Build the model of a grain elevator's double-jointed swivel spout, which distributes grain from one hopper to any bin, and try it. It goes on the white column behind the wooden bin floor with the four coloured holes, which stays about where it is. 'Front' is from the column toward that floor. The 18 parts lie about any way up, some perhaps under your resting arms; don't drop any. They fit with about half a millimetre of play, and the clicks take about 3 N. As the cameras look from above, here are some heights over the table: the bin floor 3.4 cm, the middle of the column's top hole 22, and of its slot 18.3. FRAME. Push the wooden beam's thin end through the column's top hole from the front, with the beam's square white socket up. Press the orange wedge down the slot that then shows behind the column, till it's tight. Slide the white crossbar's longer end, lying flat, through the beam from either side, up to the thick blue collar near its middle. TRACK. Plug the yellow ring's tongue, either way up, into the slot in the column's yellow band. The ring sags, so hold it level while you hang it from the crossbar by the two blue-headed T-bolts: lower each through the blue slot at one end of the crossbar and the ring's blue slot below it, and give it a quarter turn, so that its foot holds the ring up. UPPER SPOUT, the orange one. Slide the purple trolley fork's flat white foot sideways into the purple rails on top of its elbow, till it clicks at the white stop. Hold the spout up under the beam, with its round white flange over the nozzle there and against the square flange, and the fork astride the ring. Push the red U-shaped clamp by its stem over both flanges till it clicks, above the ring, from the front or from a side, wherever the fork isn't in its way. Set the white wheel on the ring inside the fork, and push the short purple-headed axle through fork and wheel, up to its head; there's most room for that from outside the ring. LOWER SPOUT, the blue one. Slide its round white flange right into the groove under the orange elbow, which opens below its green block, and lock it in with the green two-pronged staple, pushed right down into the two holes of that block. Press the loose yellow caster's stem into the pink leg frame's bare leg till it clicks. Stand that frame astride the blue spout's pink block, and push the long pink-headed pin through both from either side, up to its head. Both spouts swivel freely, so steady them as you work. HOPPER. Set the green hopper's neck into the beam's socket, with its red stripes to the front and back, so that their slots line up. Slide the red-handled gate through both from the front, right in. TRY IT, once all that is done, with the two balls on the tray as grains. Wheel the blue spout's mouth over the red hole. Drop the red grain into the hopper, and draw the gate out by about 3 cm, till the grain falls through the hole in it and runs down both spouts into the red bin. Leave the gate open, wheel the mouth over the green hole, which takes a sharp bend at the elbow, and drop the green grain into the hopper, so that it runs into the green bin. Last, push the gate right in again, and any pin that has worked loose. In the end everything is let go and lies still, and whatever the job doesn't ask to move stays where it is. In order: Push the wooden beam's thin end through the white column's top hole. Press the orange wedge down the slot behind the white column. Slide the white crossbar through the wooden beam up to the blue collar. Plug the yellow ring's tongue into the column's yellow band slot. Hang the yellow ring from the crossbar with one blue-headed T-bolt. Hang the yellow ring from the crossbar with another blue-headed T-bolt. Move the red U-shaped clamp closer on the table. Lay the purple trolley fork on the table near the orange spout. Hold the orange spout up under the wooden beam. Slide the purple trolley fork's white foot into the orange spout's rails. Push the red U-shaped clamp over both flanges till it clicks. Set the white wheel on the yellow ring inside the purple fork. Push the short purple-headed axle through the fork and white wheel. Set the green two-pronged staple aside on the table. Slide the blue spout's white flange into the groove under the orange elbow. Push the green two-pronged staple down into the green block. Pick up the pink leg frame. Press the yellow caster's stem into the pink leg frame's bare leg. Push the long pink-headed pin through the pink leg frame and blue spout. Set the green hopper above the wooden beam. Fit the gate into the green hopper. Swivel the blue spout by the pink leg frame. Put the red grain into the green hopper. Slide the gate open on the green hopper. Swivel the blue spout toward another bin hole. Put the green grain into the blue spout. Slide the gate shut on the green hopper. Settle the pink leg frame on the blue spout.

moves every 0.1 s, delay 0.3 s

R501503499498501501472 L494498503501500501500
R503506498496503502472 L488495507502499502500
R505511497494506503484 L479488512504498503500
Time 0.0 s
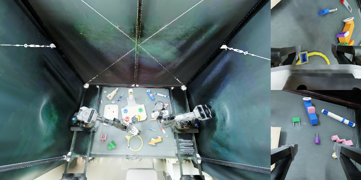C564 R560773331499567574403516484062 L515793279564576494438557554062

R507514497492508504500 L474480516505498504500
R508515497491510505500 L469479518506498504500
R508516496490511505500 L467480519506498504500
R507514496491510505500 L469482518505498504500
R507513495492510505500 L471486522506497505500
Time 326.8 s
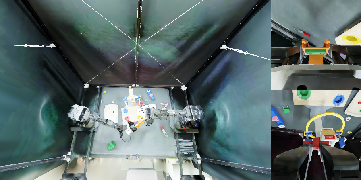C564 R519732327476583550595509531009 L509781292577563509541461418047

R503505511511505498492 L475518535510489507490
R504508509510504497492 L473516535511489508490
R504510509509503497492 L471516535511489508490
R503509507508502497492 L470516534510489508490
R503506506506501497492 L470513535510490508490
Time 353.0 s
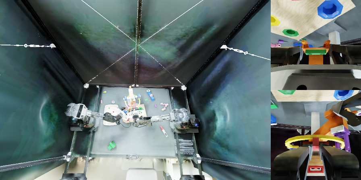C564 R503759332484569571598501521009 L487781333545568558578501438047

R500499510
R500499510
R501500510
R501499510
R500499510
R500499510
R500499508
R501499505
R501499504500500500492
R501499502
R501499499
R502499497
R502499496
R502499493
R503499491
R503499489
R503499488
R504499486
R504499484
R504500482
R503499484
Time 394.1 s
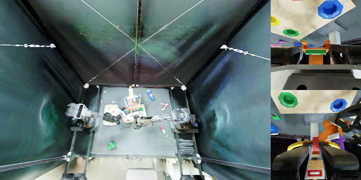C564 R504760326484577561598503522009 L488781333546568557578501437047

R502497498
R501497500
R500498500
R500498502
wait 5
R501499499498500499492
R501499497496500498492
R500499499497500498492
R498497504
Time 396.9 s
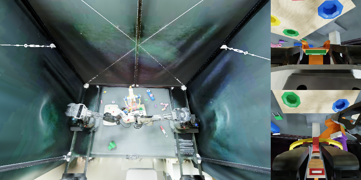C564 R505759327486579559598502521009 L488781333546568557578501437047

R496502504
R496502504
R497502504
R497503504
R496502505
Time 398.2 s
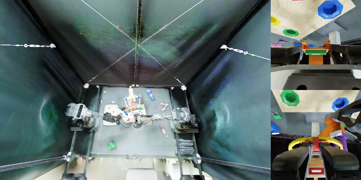C564 R504758328485579559598502522009 L488781333546568557578501437047

hold
hold
hold
hold
hold
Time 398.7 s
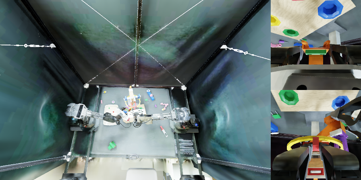C564 R504759330485579559598502521009 L488781333545568557578501437047

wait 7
R500500499
R499500500
R499500500
R499500502
R499500503
R499500505
R498500507
R498500509
R498500511
R498500510
R498500510
R498501510
R498500509
R498501509
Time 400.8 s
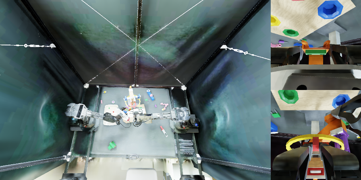C564 R503759331485580559598502522009 L487781333545568557578501437047

R498501511
R498500510
R498500512
R500500500
hold
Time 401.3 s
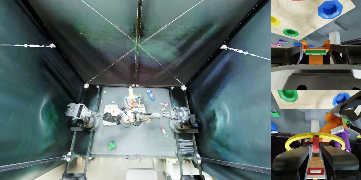C564 R503759332486580559598502522009 L487781333545568557578501438047

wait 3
R500500501
hold
hold
R500500503
R499500505
R499500505
R499500508
R498499509
R498499509
R498500511
R500500500
hold
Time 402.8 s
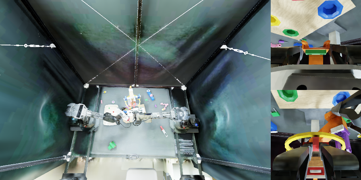C564 R503759333486580559598502521009 L487781333545568557578501438047

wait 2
R500499500500501500492
R500499500500503500492
R501500501500502500492
R501499500499499500492
R501500503
R501499506
R500499505
R500499507
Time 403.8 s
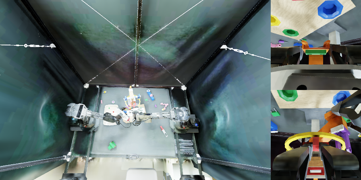C564 R503759333486579559598502521009 L487781333545568558578501438047

R500499510
R500499510
R500499510
R500499510
R500499510
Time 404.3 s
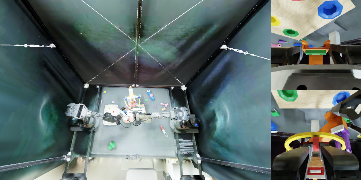C564 R503759333486580559598502521009 L487781333545568557578501438047

R500499510
R500499510
R500499509
R500499509
R500499509
R501498505499502501492
R501498503499503501492
R501498501498503501492
R501498502498501501492
R501498502499499501492
R501498505
R501499507
R501499507
R500498509
R500499511
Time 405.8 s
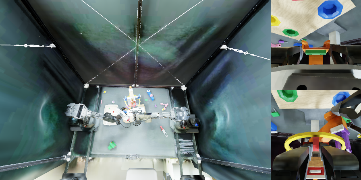C564 R503759333485580558598502521009 L487781333545568558578501438047

R500498511
R500498510
R500498509
R500498509
R500499509
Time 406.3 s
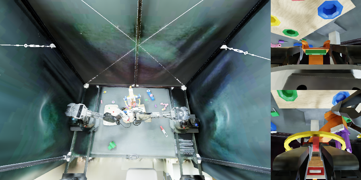C564 R503759333485580558598502522009 L487781333545568558578501438047

R500498509
R500498510
R500498509
R500498509
R500498510
R501498509
R501498509
R500498509
R500498509
R500498509
R501498509
R500499507
R500498504
R500500502
R500500501500500500492
R500500500
R500500497
R501499496
R501500494
R502500493
R502500492
R502500489
R503500488
R503501486
R503501486
R503501486
R503500485
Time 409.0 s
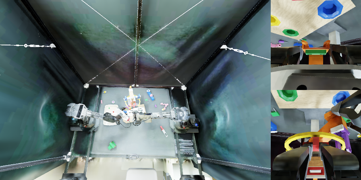C564 R503759333485579559598502521009 L487781333545568558578501437047

R503500485
R503500485
R503499485
R503499484
R503500486
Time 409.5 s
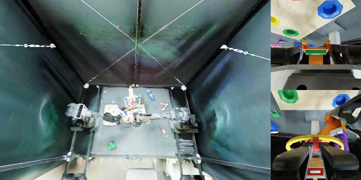C564 R503759331486579560598502521009 L487781333545568558578501437047

R502499489
R502498491
R503498493
R502498494
R502498494
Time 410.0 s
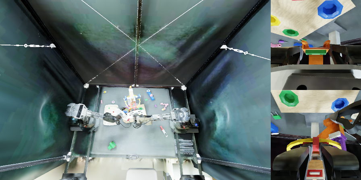C564 R503759328486579559598501522009 L487781333545568558578501437047

R502497496
R502498499
R502500501
hold
hold
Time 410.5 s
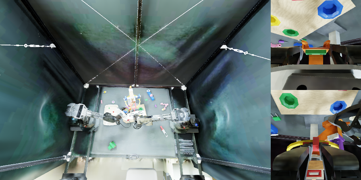C564 R504759326485580558597502523009 L487781333545568558578501437047

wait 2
L499501500
L500501499501500499490
L499503499502500498490
L499503501
L499504501
L499503501
L499504500
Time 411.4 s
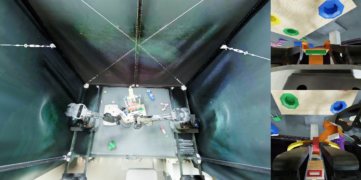C564 R504759326485580558597502523009 L488781333547567558578500438047

L499503500
L499503500
L498503501
L499502500
L499502500
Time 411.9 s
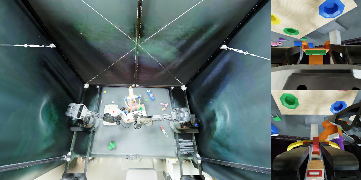C564 R504759326485580558597502523009 L488781333547566559578500437047

L499501500
L498502500
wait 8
R500499501499500499492
R501499501498500499492
R501499501
R500496503498500500492
R499497503
R499497504
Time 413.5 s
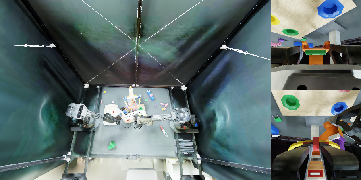C564 R504759326486581557597501522009 L487782333547566559578500437047

R498498504
R498497505
R497496505
R497498505
R497498505
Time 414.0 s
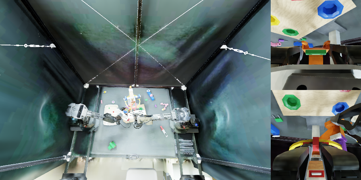C564 R505759327487582556598501522009 L487782333547566559578500437047

R497498506
R497499506
R497499508
R497499509
R497498510
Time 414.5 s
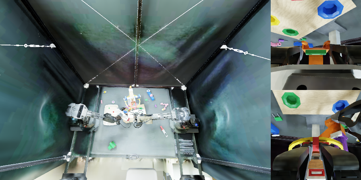C564 R504759328486582556598501522009 L487782333547566559578500437047

R498499511
R498499512
R498500510
R497501508
R498501508
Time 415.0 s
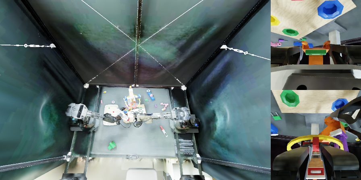C564 R504758330486582556597502523009 L487782333547566559578500437047

R497501509
R498501510
R497501510
R498501510
R497501511
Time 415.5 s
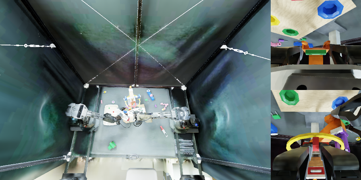C564 R504758331485582555597502523009 L487782333547566559578500437047

R497501511
R497500513
R497500512
R497500511
R497500511
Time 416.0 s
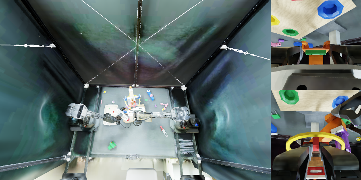C564 R503759332486582555597502523009 L487782333547566559578500437047

R497500512
R497500511
R500500500500500500492
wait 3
R500500501
R500500503501501500492
R500501503
R500500505 L500499500
R500500506
R500500506
R500500507 L500499500
R500500508 L501498500
R500500508
R500500508
R500500509 L501498500
R499500509 L501498500
R500500509 L501498500
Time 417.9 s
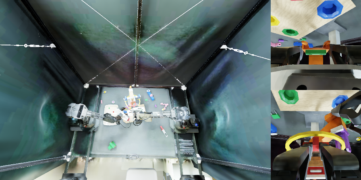C564 R503759332486582555597502523009 L487782333547566559578501437047

R500500509
R500500506
R500500504
R500500503
hold
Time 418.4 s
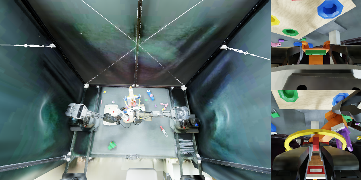C564 R503758334485582555597502523009 L487781333547566559578501437047

hold
hold
hold
hold
hold
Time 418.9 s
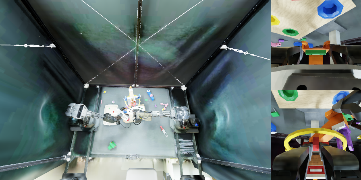C564 R503758335485582556597502522009 L487781333547566559578501437047

R500501501
R499501502
R499501504
R498501505
R499501506
R499501507
R499501508
R498501509
R500500500
hold
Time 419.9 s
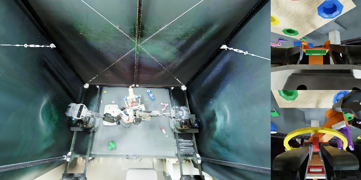C564 R503758335486582555597502522009 L487781333547566559578501437047

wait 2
R499501503
R499501504502500501492
R499501505
R499501505503501502492
R499501506504501502492
R499502507504500501492
R500502507504500501492
R500502506504500501492
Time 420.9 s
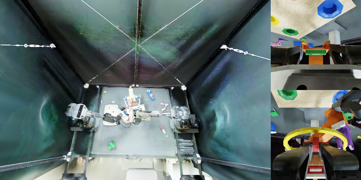C564 R502758336485581556598503522009 L487781333547566559578501437047

R500500500500500500492
R500500500500500500492
hold
hold
hold
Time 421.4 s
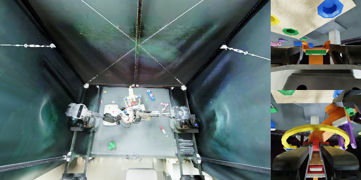C564 R502758338485579559598503521009 L487781333547566559578501437047

R499501499
R499501500
R499502501
R499502502
R499502504
R499502504501500500492
R499501505
R499501505
R499501504
R499502505
R499501506501500500492
R499501506
R499501506
R499501508502500500492
R499501509
R499501509
R500500500500500500492
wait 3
L500501500
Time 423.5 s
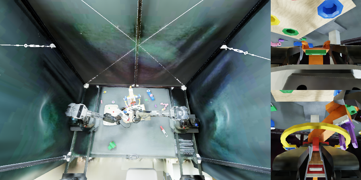C564 R502759339485578560598502522009 L487781333547566559578501437047

L499501499
L499502499
L499503500
L499504499
L499504499
L499505499
L499505500
L499505499
L499505499
L498505500
L498505500
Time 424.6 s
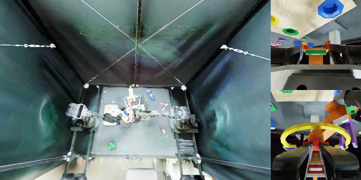C564 R502759339485578560598502522009 L488781333547566559578500438047

L498505499
L498504500
L498505499
L498504499
L498504499
L498504499
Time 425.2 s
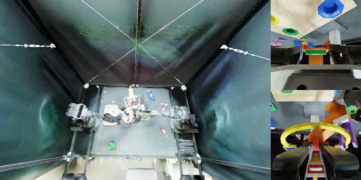C564 R502759339485578560598502522009 L488781333547565559578500437047

L499503499
L500500500
L500500500
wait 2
R500500500500500500514
R501501500500500500510
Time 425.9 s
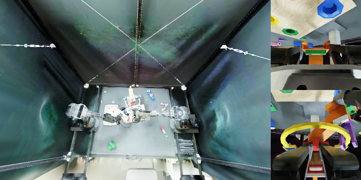C564 R502759339485578560598502522009 L487782334547565559578501437047

R502501499500500500507
R503502496
R503503496
R503502496
R503503495
R503503496
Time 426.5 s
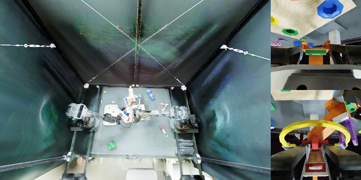C564 R501759340484578561598503521018 L487782334547565559578501437047

R503503496
R503502496
R503502496
R502502497
R501501497
R500501497
R500500497
hold
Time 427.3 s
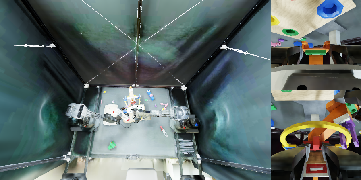C564 R502759340485578561598503522018 L487782334547565559578501437047

R499499498
hold
R499499498
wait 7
L500500500500500500514
L500499501500499500510
L500498501500500500508
L501496502
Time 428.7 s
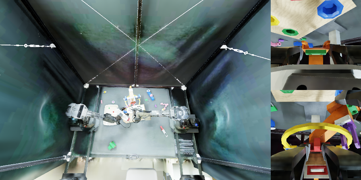C564 R502759339485578561598502521018 L487782334547566559578501437047

L502495502
L501495503
L501495503
L502494502
L502495503
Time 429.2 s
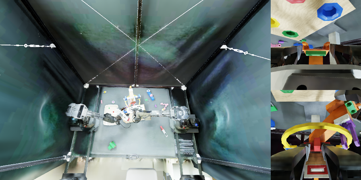C564 R502759339485578561598502521018 L487783333546567558578501437056

L502495501
L501496502
L501496501
L501496501
L501497501
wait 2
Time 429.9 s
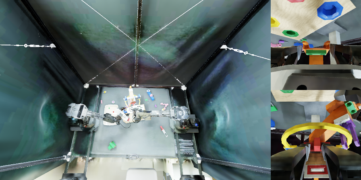C564 R502759339485578561598502521018 L487782333547566559578501437056

hold
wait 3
R501495496500500500511 L496496496
R502490492500500500511 L493491492
R511485492499500499507 L484486486500498501500
R518485493497499497500 L477484480499498502500
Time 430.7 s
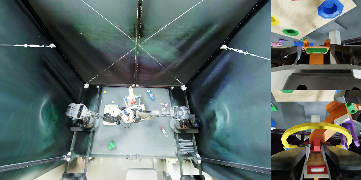C564 R502759339485578561598502521020 L487781333547566559578501437056

R529492500495499496500 L467492485498495505500
R536503507494499494500 L458502492497492509500
R535509510494500494500 L459508497497492510500
R537512512494501494500 L461511501497491510500
R539514510494500493500 L462514504496491512500
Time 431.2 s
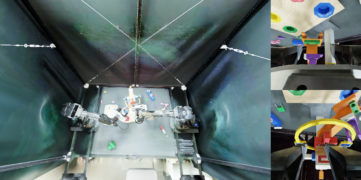C564 R509754337487581557598500522029 L479775329542568560581501442056

R541515509493500493500 L462516507495491513500
R541518511493500494500 L463517510494491513500
R540524511492501494500 L465518513494490513500
R538526511492500493500 L466517514494490513500
R537529511491501494500 L467517512493491512500
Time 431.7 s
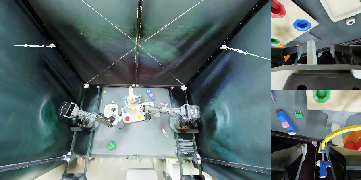C564 R525757341493587549597495523029 L464777330524576560587510452056

R536530511490501494500 L468517511491491512500
R536532511490502495500 L468517510491491512500
R534534511490502496500 L470517510490491511500
R532536511490502496500 L471517509489491510500
R531536511490502496500 L472517509489491510500
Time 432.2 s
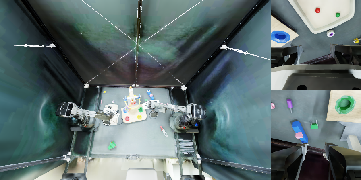C564 R541765346498592538597492523029 L452782335504585553591519463056

R527537515490503497500 L474516509488491509500
R523539518490504499500 L475516508487491508500
R521541520490505499500 L476516507487491507500
R515533513493503498500 L484512504491494505500
R516532512493504498500 L487512503490494504500
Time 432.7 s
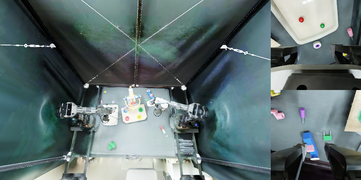C564 R553777352500597526597494522029 L442786340488592538592524470056

R518536513492504499500 L486513502488494504500
R523540518491506500500 L484513505486491503500
R518531513493505499500 L489510503490494502500
R517529509494504499500 L490511503488493501500
R518529508494504500500 L489513504483491499500
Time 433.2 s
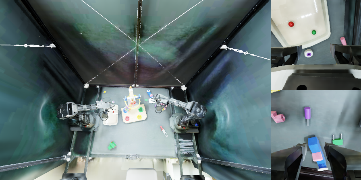C564 R559788360499598518598498517029 L435790343481596522594524475056

R516525505495504500500 L491513511480488496500
R512518501496503498500 L495513514480487494500
R506513497497501498500 L503513517482489494500
R504512495497500498500 L509512518486491494500
R505511495497500497500 L510512516489493495500
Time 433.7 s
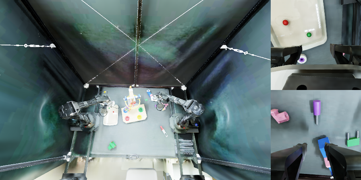C564 R564795366497599513599502511029 L431793347484599499597516483056

R504512494497499497500 L509511512491495496500
R503508496497500498500 L507508507493496497500
R502505498 L504508505494497498500
R502502499 L503507505495498498500
L503507505495498498500
